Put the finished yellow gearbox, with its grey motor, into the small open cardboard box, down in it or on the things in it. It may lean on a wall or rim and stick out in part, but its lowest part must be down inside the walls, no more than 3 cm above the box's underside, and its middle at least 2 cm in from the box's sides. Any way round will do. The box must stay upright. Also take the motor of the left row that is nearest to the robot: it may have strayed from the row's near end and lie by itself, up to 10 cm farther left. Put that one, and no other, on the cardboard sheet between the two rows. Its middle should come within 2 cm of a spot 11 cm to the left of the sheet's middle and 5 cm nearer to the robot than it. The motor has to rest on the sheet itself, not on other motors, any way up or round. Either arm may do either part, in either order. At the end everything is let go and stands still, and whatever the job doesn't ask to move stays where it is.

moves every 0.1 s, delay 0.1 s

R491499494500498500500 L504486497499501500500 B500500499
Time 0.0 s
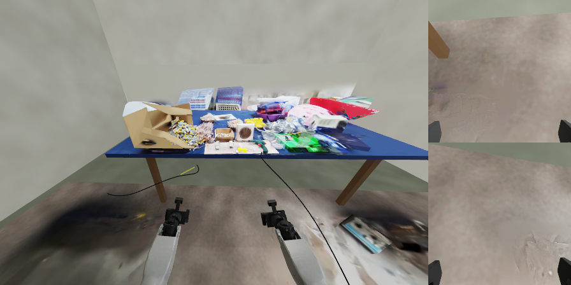C530 R583694358509563577599485501089e576660207 L440692362492563577599514498089e447661211 E500529

R480496489500496500500 L509472494498502499500
R475497485500495500500 L512462494499503498500
R483498490500497500500 L508475497
R486497490500497500500 L508478496499502499492
R482496488500496500500 L510473493497502499492
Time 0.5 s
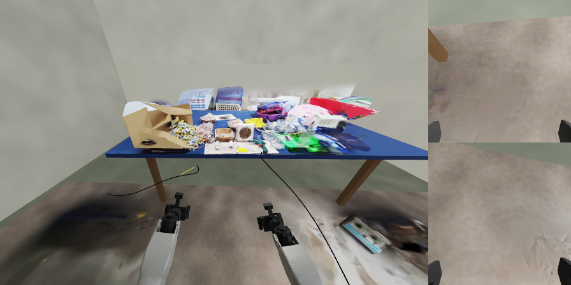C530 R575694354504564577599485507090e576660203 L443680360495565576599513496087e445660211 E500529

R476495486500495500500 L512463494498503498500
R483498490500497500500 L508473498
R485495490500497500500 L506475495499502499500
R491494494 L504483497
R485495492500497500500 L505472494497503500500e399468518
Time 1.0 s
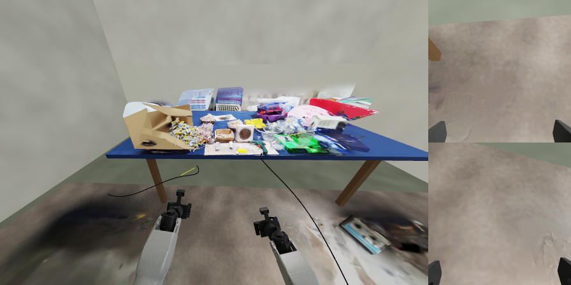C530 R567696348500564577598485513090e576660198 L449672358500567574599509492081e439659212 E500529

R480495489500496500500 L503460492497503501500e394460525
R484495491500497500500 L503463493497502501500e407461525
R484496490500497500500 L507459489496503501493e409455529
R482495488500496500500 L508453487495504500493e413451533
R477494486500495500500 L509446487495504500500e419448536
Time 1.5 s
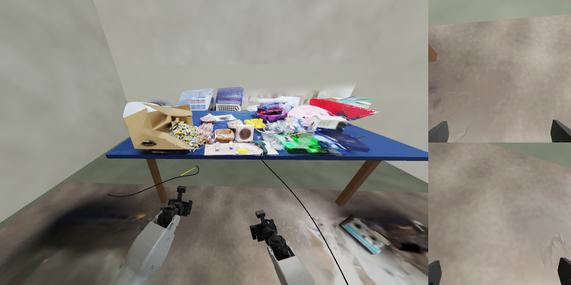C530 R560695344495564577597485518090e577659194 L452663356503569573599508489076e414651218 E500529

R483496490500497500500 L506454489496503501500e433453532
R485496490500497500500 L507451489496503501500e444456532
R482494489500496500500 L507450490496503501500e452458532
R477493486500495500500 L508447493498504500500e462461531
R484495490500497500500 L503460499
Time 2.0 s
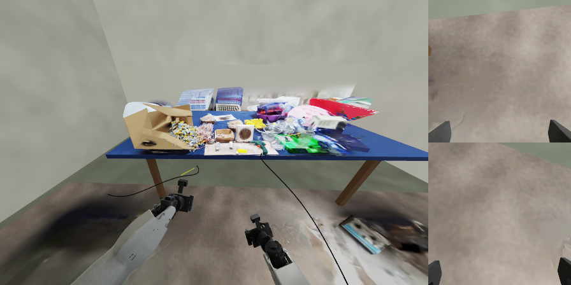C530 R550694338490564577596485525090e577659190 L457647351507574567599505484074e392636229 E500529

R486496490500497500500 L502467500501501500492
R483495489500497500500 L509471495498501499492e487480519
R477494486500495500500 L515464493497503498500e466444526
R483496490500497500500 L503465501
R485493491500497500500e494490493 L496459502501500501500e450406534
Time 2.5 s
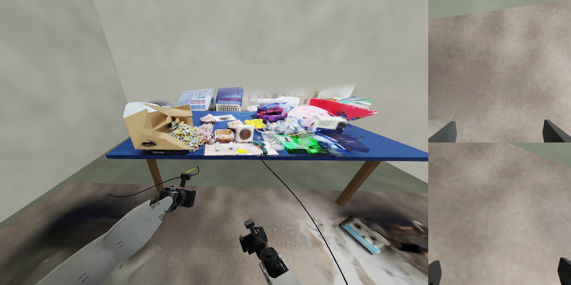C529 R546688337484564576594485532090e583651191 L468628353512576564598502478065e388617244 E500529

R483494489500497500500 L500455499500501500500e451392540
R478495487500496501500 L506453495498502499500e456389541
R481494490500497501500 L506453494e461393537
R487494494501498500500 L503448493498500499493e464392534
R490494495501498500500 L500447493497500499493e467392531
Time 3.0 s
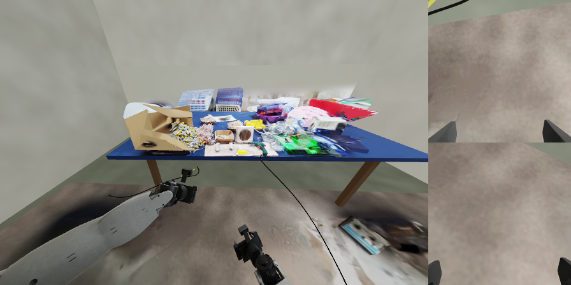C529 R538689332480564574591486538090e582650188 L470622353513576563597503476064e378600253 E500529

R488494494e498499496 L499447492497499499500e470396527
R489495494500498500500e498502497 L498450492497499499500e473404524
R492496496 L497453491497499499500e476411520
R494496497500499500500 L495455492497498499500e478418516
R494497497 L494456493498498498500e481424513
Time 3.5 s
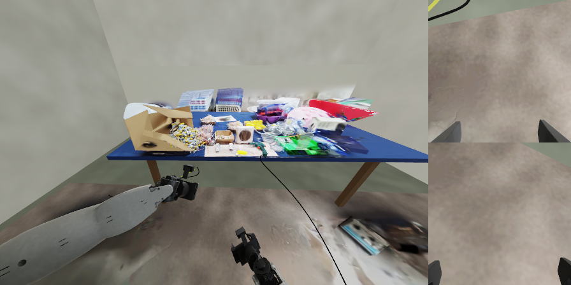C529 R532693329478563574591485540089e579654185 L470620351515577562596502473058e371590259 E500529

R494497497500499500500 L494459494498498498500e483431511
R494497497 L495461494498498498500e486438509
R494496497500499500500 L495463495e488445507
R496496499 L496468496e490452506
R498497500 L496473498e492462504
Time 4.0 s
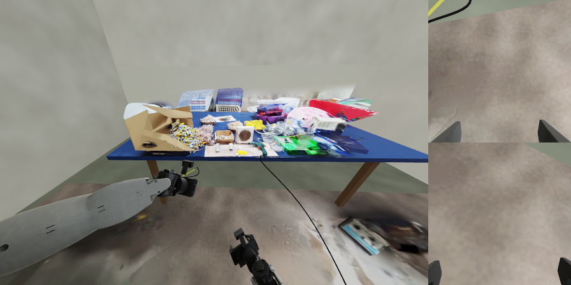C529 R529693327476563574590485541089e579654185 L470613349516578560596501473058e368578261 E500529

R499497501e495503499 L497478499e494471503
R499497501e495504499 L498482501e496481502
R499498500 L500487502
R499498500 L502493502
R499498500 L503500500
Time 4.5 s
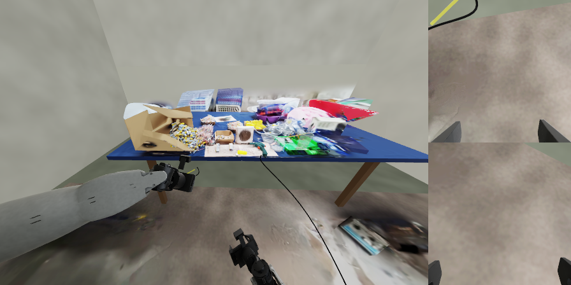C529 R529693327476564573590485542089e578654184 L468607349515578561597501475058e366569262 E500529

L503500499
L503500500
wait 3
B505498500
B509496500
B514495500
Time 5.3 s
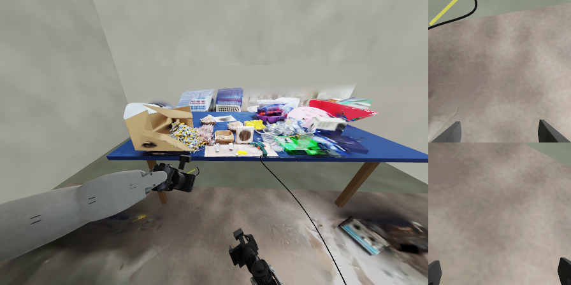C529 R529693327476564574590485542089e578654185 L469607349515578561597501475058e367569262 E500529

B517493500
B518493500
B519492500
B519492500
B519492500
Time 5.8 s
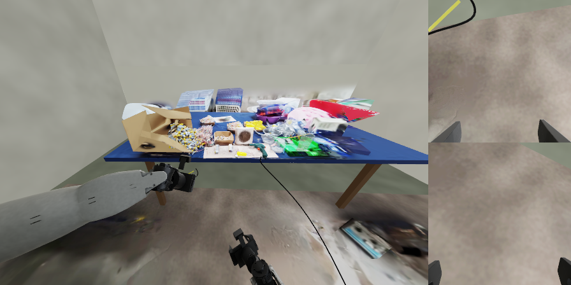C529 R530693327476564574590485542089e579655184 L470608349515578561597500475058e367570262 E500529

B519492500
B518492500
B518492500
B518493500
B518493500
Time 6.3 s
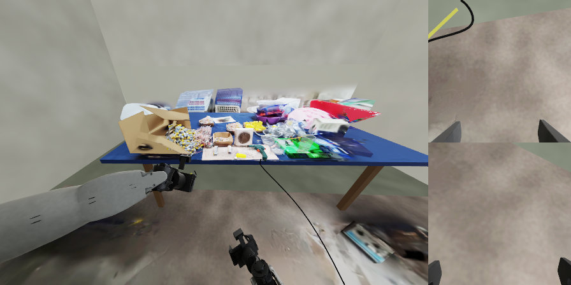C529 R529690328477564574590485541089e577652185 L469605350516578561597500475058e366567263 E500529

B519493500
B519492500
B519492500
B519492500
B518492500
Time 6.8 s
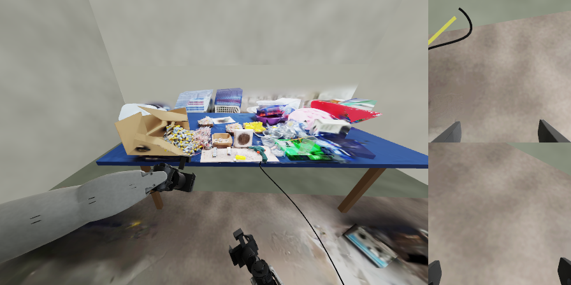C529 R531694327476564573589485542089e581655185 L471608350515578561597500476058e369570262 E500529

B518492500
B518492500
B518492500
B519493500
B519493500
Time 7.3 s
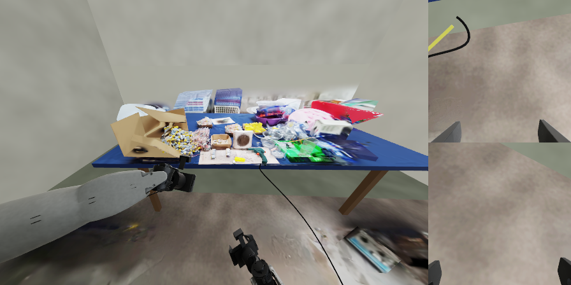C529 R528693327475564573589485543089e579654185 L468607349515578561597500476058e367569260 E500529

B519493500
B519492500
B518492500
B518492500
B518492500
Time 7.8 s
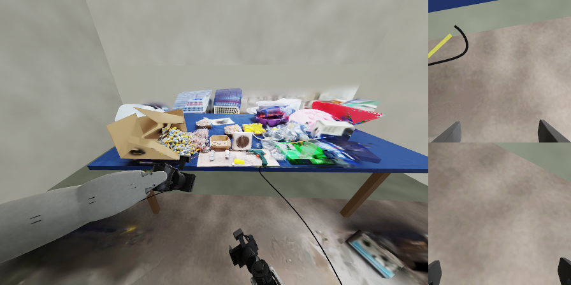C529 R531693326476564573590485542089e580654184 L471607349515578561597500475058e368569262 E500529

B518492500
B519492500
B519492500
B519493500
B519493500
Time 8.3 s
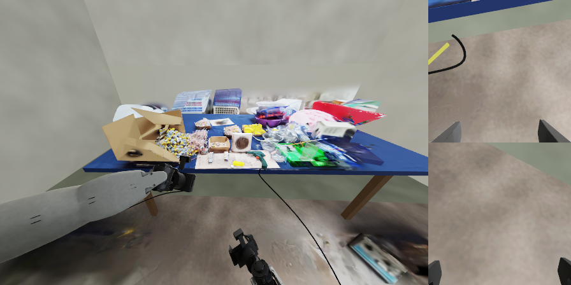C530 R533692330476564573590485542089e582653187 L473606352515578561597500475058e371568265 E500529

B518493500
B518492500
B518492500
B518492500
B519492500
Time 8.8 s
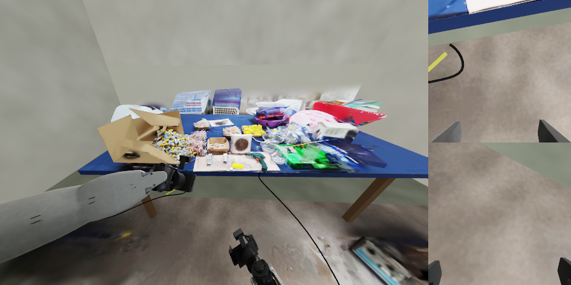C529 R527692327476564573590485542089e577653185 L467607349515578561597500475058e366569261 E500529

B519492500
B519492500
B519492500
B518492500
B518492500
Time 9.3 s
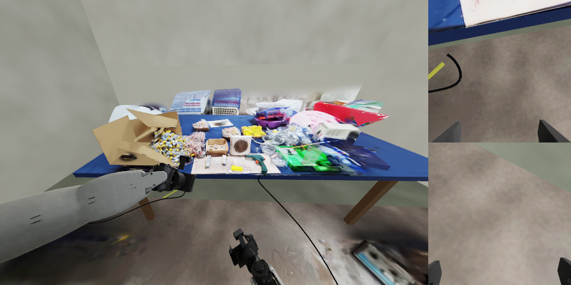C529 R531693327477564574590485541089e579654184 L471607349516578561597500475058e368569262 E500529

B518493500
B519493500
B519493500
B519492500
B519492500
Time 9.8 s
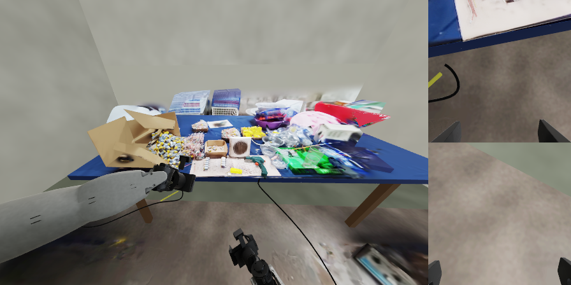C529 R530692327476564573590485542089e580654185 L470607350515578561597500475058e368569262 E500529

B518492500
B518492500
B518492500
B518492500
B519492500
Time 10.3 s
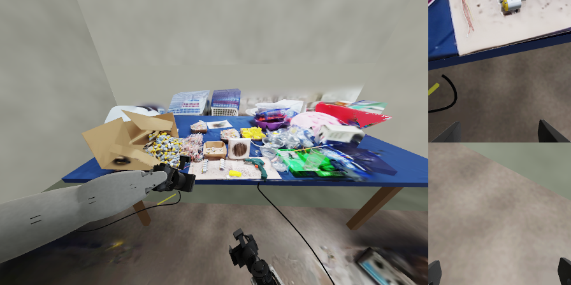C529 R530691327476564573590485542089e580652185 L470605350515578561597500475058e368568262 E500529

B519493500
B519493500
B519493500
B518492500
B518492500
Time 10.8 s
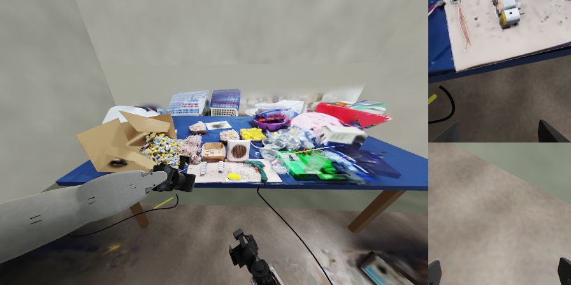C529 R531695326476564573589485542089e581656184 L471609348515578561597500476058e369572260 E500529

B518492500
B519492500
B519492500
B519492500
B519492500
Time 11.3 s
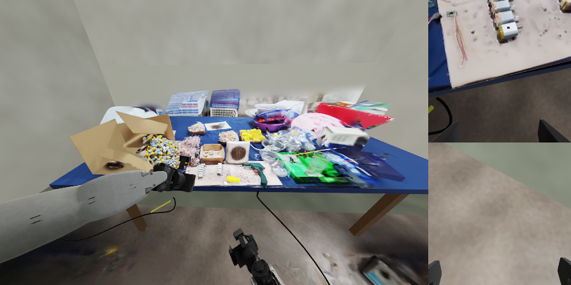C528 R529687328476564573590485542089e579648186 L469601351515578561597500475058e367564263 E500529

B518492500
B518493500
B518493500
B518493500
B519492500
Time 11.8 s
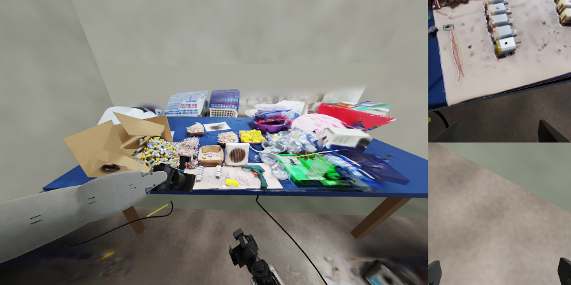C529 R530693326476564573589485543089e581654184 L470607348515578561597500476058e369570260 E500529

B519492500
B519492500
B514494500
B509496500
B505498500
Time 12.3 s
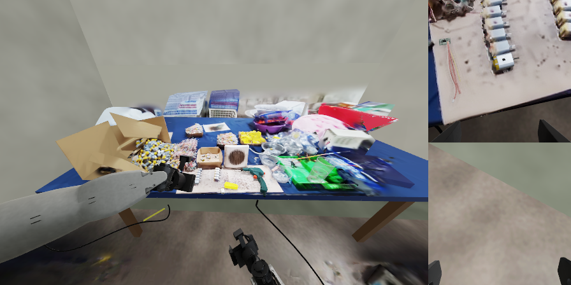C529 R530694328477564574590485541089e579655185 L470609351516578560597500474058e368571264 E500529

hold
hold
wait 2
L503506506500499500500
L505512512501498500500
L507515513
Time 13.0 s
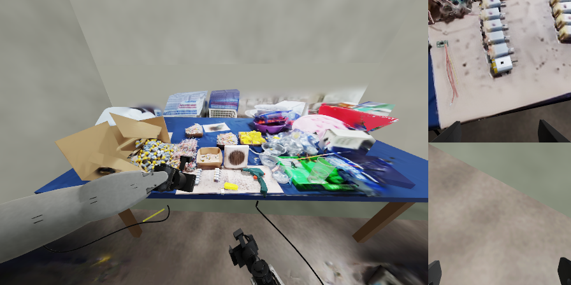C529 R530694328477564574590485541089e579655185 L471610352516578561597500475058e368571265 E500529

L504509507500499500500
L503506506e503493509
L503505508500498500500e504491509
L502500511
L503494512503499500500
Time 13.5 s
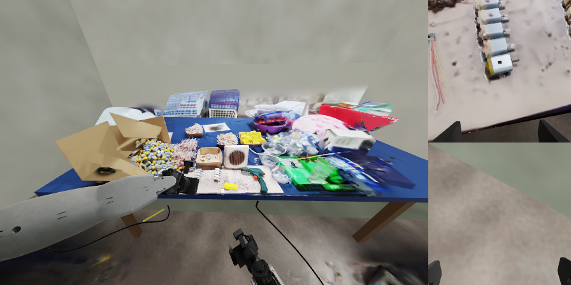C529 R530694328477564574590485541089e579655185 L473617354514579560597500477058e371572269 E500529

L502500507
L501503507501498500500
L502504506e503492508
L502504504e503490507
L501495505
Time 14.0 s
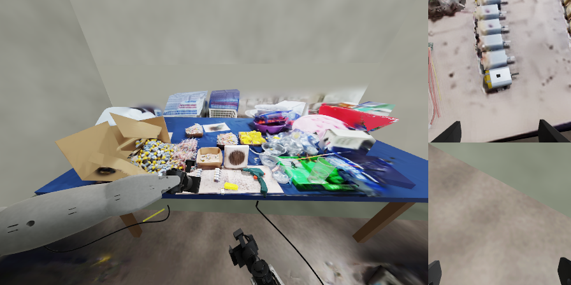C529 R530694328477564574590485541089e579655185 L474620357513579560598500479058e372572271 E500529

L500489507
L500495503
L500497502
L500497502
L500497502
L500497502
L500498501
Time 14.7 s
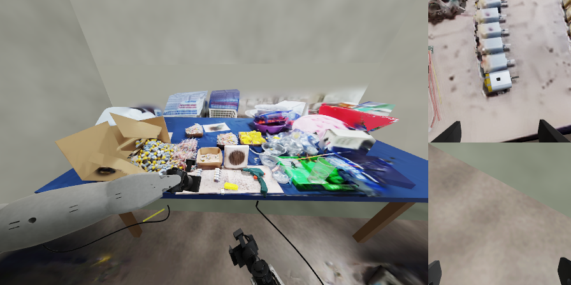C529 R530694328477564574590485541089e579655185 L474619358513578561598500479058e373570272 E500529

hold
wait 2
L501507510
L502514519
L502518520
L504522513
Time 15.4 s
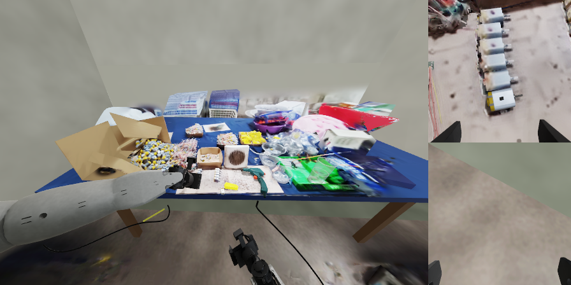C529 R530694328477564574590485541089e579655185 L475620364513577563598500480058e374571274 E500529

L503519509
L502515508
L501510505
L501508503
L501506501500500501495
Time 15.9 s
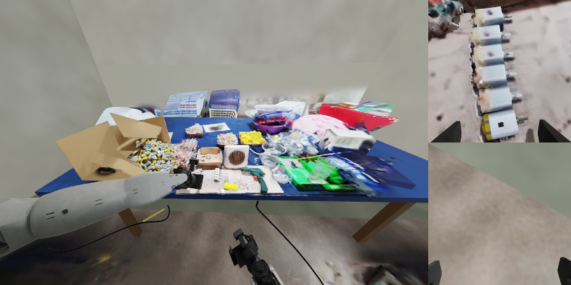C529 R530694328477564574590485541089e579655185 L476626368513577562598500479058e377573278 E500529

L500504500500500501495
L500503499500500500491
L499503499500500500491
L499503499500500500491
L499503498499500500491
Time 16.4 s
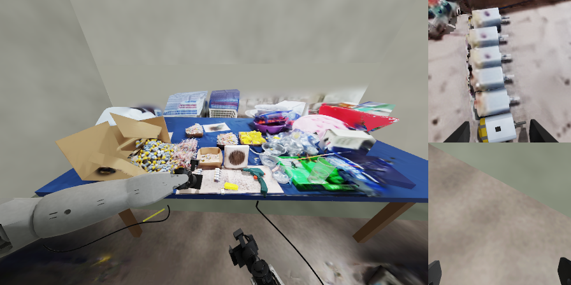C529 R530694328477564574590485541089e579655185 L476627369513577563598500479044e377574278 E500529

L499502499499500500491
L499501499500500500491
L500500500500500500491
L500501499500500500491
L500500499500500500491
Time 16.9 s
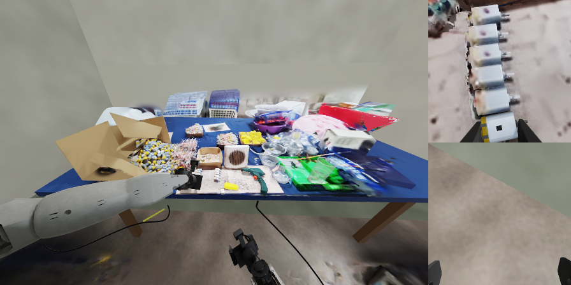C529 R530694328477564574590485541089e579655185 L476627369513577562598500479027e377574278 E500529

L500500499500500500495
L500500500500500500495
L500494498500500500495
L500488497500500500505
L500477498
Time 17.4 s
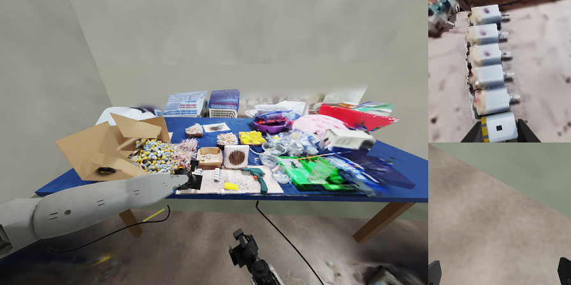C529 R530694328477564574590485541089e579655185 L476627368513577562598500479027e377574278 E500529

L499468501
L500472504
L499485504
L499496501
hold
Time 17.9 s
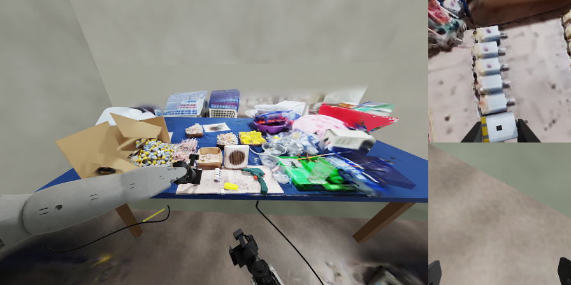C529 R530694328477564574590485541089e579655185 L477619368513577563598500479027e377571278 E500529

hold
L499498500
L500498500
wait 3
L511499500500506500500
L523500500500513500500
L527500501500516500500
L526501502500516500500
